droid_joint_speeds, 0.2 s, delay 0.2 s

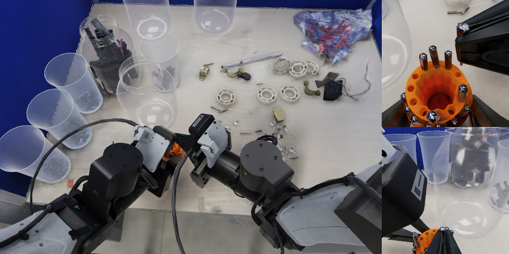R joints 41 98 13 74 -15 -3, 250 46 101, 54 82 -18, 83 -55 -1, 3. L joints -34 67 6 26 -4 -3, 244 77 42, 72 -40 -57, -49 -87 0, 53. Camera 51 4 564, 44 4 -90, 5 -100 -2

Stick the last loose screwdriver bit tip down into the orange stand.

[0.00, 0.11, 0.00, 0.11, 0.00, 0.00, 1.00, 0.00, 0.00, 0.00, 0.00, 0.00, 0.00, 0.57]
